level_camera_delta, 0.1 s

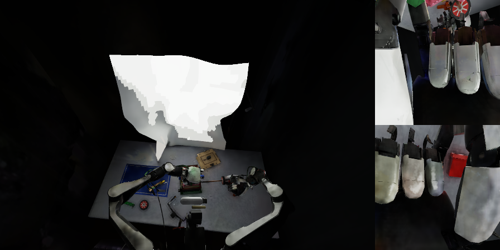R 276 1138 449, -55 42 72, -2 -87 49, 17, tips 44 94 68, 46 50 74, 26 76 6, 41 75 -7, 54 72 -21. L 32 1083 408, 5 84 -54, 99 0 11, 11, tips 46 -89 65, 44 -51 67, 25 -71 7, 30 -78 -18, 50 -69 -22. Camera 1209, 0 77 64, 100 -1 0

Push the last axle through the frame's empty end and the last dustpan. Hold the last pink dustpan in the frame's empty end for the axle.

R500500500500500500483t500500500 L500512505499500500489i500500500r500500500
